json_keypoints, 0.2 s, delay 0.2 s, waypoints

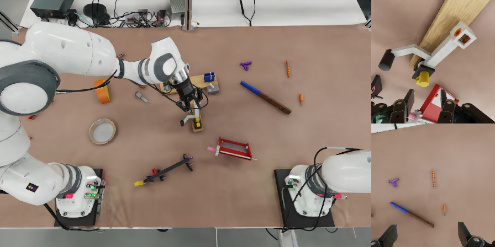R 568 -549 511, 5 -6 -100, -14 -99 5, 85. L 317 -22 132, -46 -39 -80, 65 -76 0, 40. Camera -53 19 934, 35 1 -94, 0 -100 -1
{"right": {"points": [562.0, -542.4, 630.6, 575.8, -497.2, 508.5, 560.9, -601.1, 513.5]}, "left": {"points": [371.8, 25.3, 227.9, 336.6, -44.6, 132.0, 297.4, 1.3, 132.0]}}

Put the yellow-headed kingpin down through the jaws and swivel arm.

{"right": {"points": [562.0, -542.4, 630.7, 575.8, -497.1, 508.5, 560.9, -601.2, 513.6]}, "left": {"points": [369.5, 35.7, 234.0, 335.5, -32.4, 136.3, 295.7, 13.6, 137.0]}}
